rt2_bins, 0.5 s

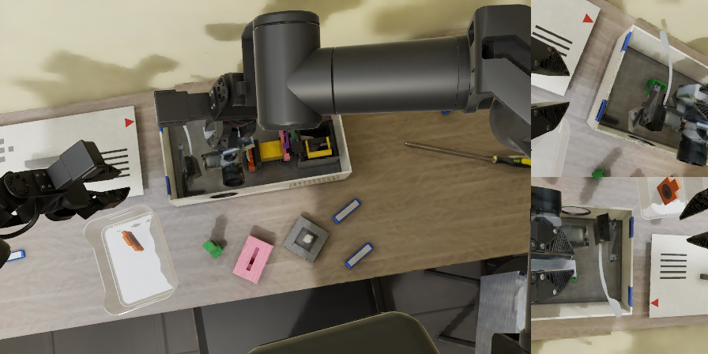R 435 93 181, 4 33 -94, 100 0 4, 18. L 372 282 154, 18 -40 -90, -93 -36 -3, 32. Camera 202 34 990, 16 -3 -99, -16 -99 0

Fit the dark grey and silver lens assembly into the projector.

0 133 138 123 133 135 109 255 128 128 128 128 128 128 179
